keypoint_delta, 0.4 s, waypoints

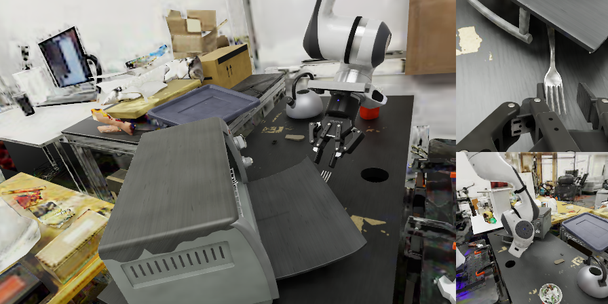R 157 412 616, -50 70 -51, -72 0 70, 37. Camera 468, -10 48 87, 98 20 0

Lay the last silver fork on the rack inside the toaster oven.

R493524492507500495494500507
